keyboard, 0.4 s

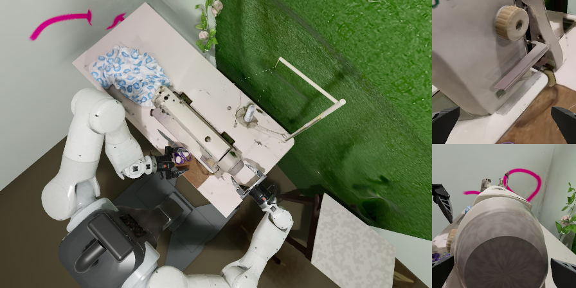R 115 972 60, -67 3 74, 73 -14 67, 79. L -136 1016 118, 79 59 16, 0 26 -97, 78. Camera 1133, 1 98 19, 100 -1 0

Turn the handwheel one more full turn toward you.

R> d1 r1 s1 k32 e2 j35
